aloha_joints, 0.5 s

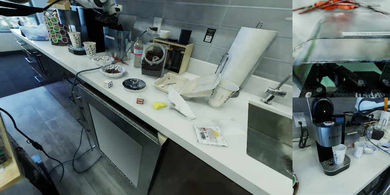R joints 9 58 3 -43 -7 122 15, 870 145 156, 36 1 -93, 4 100 3, 88. Camera 207 -676 326, 66 47 -58, 63 -77 10
[0.155, 1.021, 0.055, -0.745, -0.125, 2.125, 0.262, 1.00]

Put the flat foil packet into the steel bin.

[0.160, 1.025, 0.052, -0.737, -0.127, 2.118, 0.264, 1.00]
